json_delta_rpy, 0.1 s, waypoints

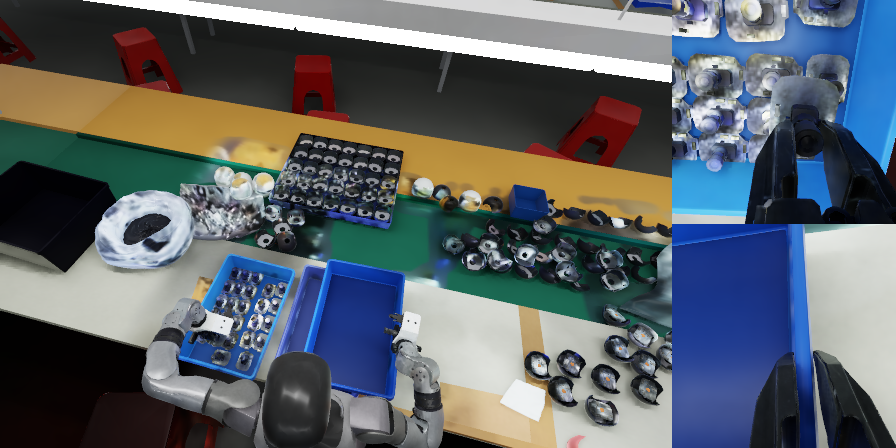R 270 -247 135, 75 -3 -66, -16 -98 -14, 11. L 225 298 108, -4 -17 -99, -98 18 1, 15. Camera -130 -46 1120, 62 0 -79, 5 -100 3

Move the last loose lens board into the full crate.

{"right": {"position": {"x": 5.0, "y": 22.3, "z": 0.8}, "rotation": {"roll": 1.7, "pitch": -1.3, "yaw": -0.3}, "grip": 0.00}, "left": {"position": {"x": -6.1, "y": 24.0, "z": -0.4}, "rotation": {"roll": -0.2, "pitch": -0.4, "yaw": 1.1}, "grip": 0.00}}
